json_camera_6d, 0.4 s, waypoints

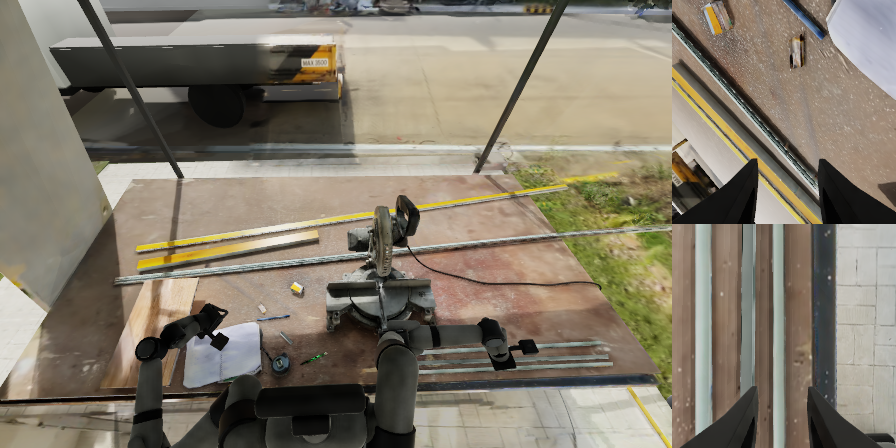R 577 472 1015, 49 58 64, 3 73 -68, 25. L -401 325 1037, 32 9 94, -61 78 13, 32. Camera 1187, -1 -68 -73
{"right": {"position": [0.577, 0.472, 1.015], "rotation": [0.869, -0.355, -0.344, 0.028, 0.730, -0.683], "gripper": 0.025}, "left": {"position": [-0.401, 0.325, 1.037], "rotation": [0.721, 0.623, -0.303, -0.615, 0.777, 0.134], "gripper": 0.032}}

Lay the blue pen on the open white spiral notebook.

{"right": {"position": [0.574, 0.473, 1.019], "rotation": [0.876, -0.352, -0.329, 0.037, 0.730, -0.682], "gripper": 0.026}, "left": {"position": [-0.381, 0.334, 1.087], "rotation": [0.847, 0.441, -0.298, -0.482, 0.873, -0.077], "gripper": 0.033}}
